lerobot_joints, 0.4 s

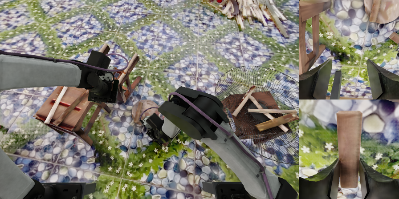R joints 47 159 65 21 -1 -5, 240 -58 88, 19 23 -95, 78 -62 1, 32. L joints -20 115 64 -21 -5 -13, 355 190 325, 32 -3 -95, -11 -99 0, 64. Camera 67 1 875, 47 0 -88, 0 -100 0
{"right_j1.pos": 46.5, "right_j2.pos": 158.8, "right_j3.pos": 64.8, "right_j4.pos": 21.1, "right_j5.pos": -0.8, "right_j6.pos": -5.2, "right_grip.pos": 37, "left_j1.pos": -19.7, "left_j2.pos": 115.1, "left_j3.pos": 63.8, "left_j4.pos": -20.6, "left_j5.pos": -4.5, "left_j6.pos": -12.5, "left_grip.pos": 74}

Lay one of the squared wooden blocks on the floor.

{"right_j1.pos": 49.9, "right_j2.pos": 156.2, "right_j3.pos": 55.6, "right_j4.pos": 32.3, "right_j5.pos": -6.3, "right_j6.pos": -13.0, "right_grip.pos": 0, "left_j1.pos": -22.9, "left_j2.pos": 127.4, "left_j3.pos": 70.5, "left_j4.pos": -14.5, "left_j5.pos": -6.0, "left_j6.pos": -15.5, "left_grip.pos": 74}
